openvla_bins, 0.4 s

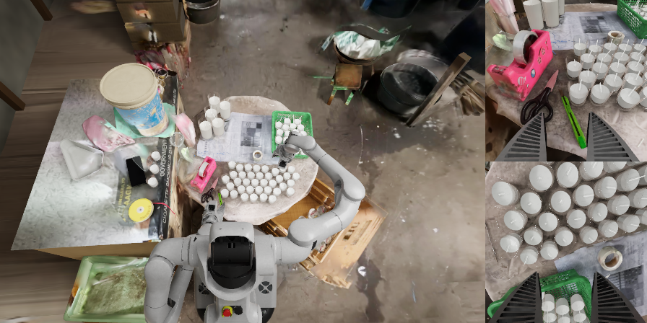R 221 -18 1473, -3 20 98, -94 -35 5, 82. L -142 235 1408, 5 -28 96, 100 10 -3, 66. Camera 1453, 1 -47 -88

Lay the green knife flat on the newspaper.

132 131 125 127 128 128 179 135 136 134 127 122 116 145
